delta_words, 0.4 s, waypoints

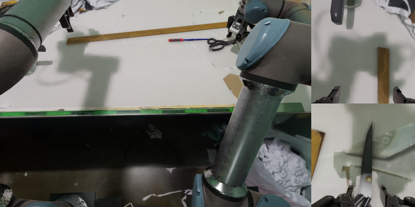R 405 745 714, 0 100 0, 41 0 -91, 48. L -357 611 664, 0 100 0, -14 0 99, 88. Camera 778, 1 91 42, 100 -1 0

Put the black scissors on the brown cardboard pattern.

R left 1 down 17 cw 1 close 1 L right 0
